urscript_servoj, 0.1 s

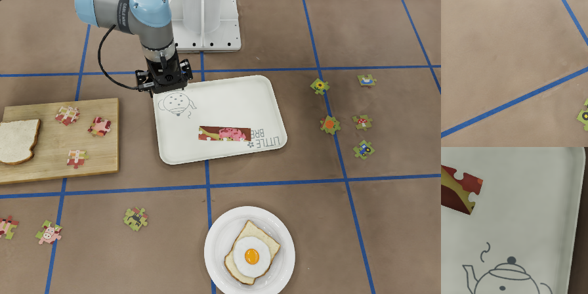R joints 24 -57 106 -97 106 59, 339 -114 87, 0 -1 -100, 25 -97 1, 88. L joints -78 -89 -102 -112 -136 -9, 536 638 233, 21 -13 -97, -42 -91 3, 88. Camera 852 -40 828, -41 8 -91, 8 100 5
servoj([0.4108, -0.9981, 1.8559, -1.6969, 1.8531, 1.0281]) # right
rq_move(0) # right
servoj([-1.3670, -1.5487, -1.7812, -1.9556, -2.3688, -0.1491]) # left
rq_move(0) # left

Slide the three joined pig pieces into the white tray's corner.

servoj([0.3912, -1.0427, 1.8887, -1.6776, 1.8400, 1.1934]) # right
